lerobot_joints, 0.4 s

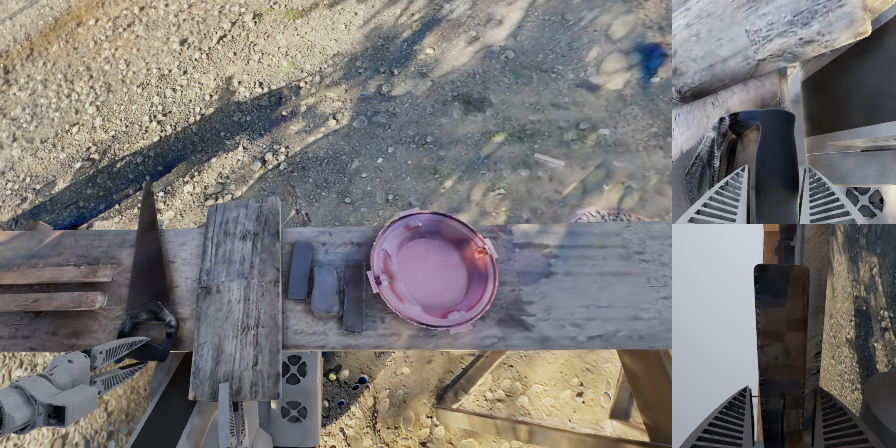R joints -126 3 0 -69 76 -5 63, 276 -128 18, 97 23 -1, -1 0 -100, 56. L joints 84 61 55 -141 31 54 -37, 346 89 24, 41 -29 -87, -89 7 -44, 46. Camera 329 -384 746, 42 4 -90, 1 -100 -4
{"right_j1.pos": -126.0, "right_j2.pos": 2.6, "right_j3.pos": -0.2, "right_j4.pos": -68.6, "right_j5.pos": 75.9, "right_j6.pos": -5.2, "right_j7.pos": 63.3, "right_grip.pos": 46, "left_j1.pos": 83.9, "left_j2.pos": 60.6, "left_j3.pos": 55.0, "left_j4.pos": -140.8, "left_j5.pos": 30.8, "left_j6.pos": 53.6, "left_j7.pos": -36.9, "left_grip.pos": 39}

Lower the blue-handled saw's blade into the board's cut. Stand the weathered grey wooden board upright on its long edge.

{"right_j1.pos": -126.0, "right_j2.pos": 2.6, "right_j3.pos": -0.2, "right_j4.pos": -68.8, "right_j5.pos": 75.9, "right_j6.pos": -5.2, "right_j7.pos": 63.1, "right_grip.pos": 33, "left_j1.pos": 83.6, "left_j2.pos": 60.2, "left_j3.pos": 55.3, "left_j4.pos": -140.6, "left_j5.pos": 30.9, "left_j6.pos": 53.6, "left_j7.pos": -37.3, "left_grip.pos": 33}
